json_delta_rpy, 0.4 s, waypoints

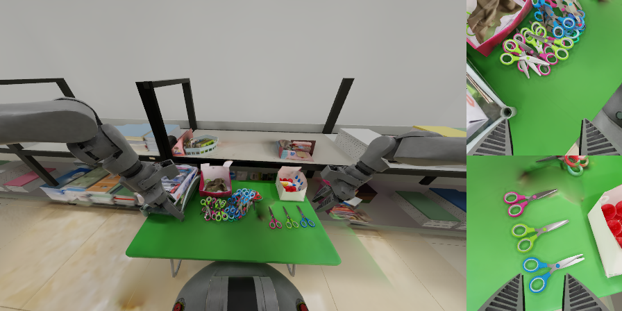R 437 -365 132, 8 33 -94, 96 -27 -1, 47. L 369 255 200, 18 -21 -96, -76 -64 0, 82. Base. Camera 41 25 658, 84 1 -54, 0 -100 0

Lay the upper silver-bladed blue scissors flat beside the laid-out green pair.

{"right": {"position": {"x": 2.7, "y": -1.3, "z": 5.4}, "rotation": {"roll": -1.4, "pitch": -0.1, "yaw": 0.4}, "grip": 0.40}, "left": {"rotation": {"roll": 0.0, "pitch": 0.0, "yaw": -0.1}, "grip": 0.70}}
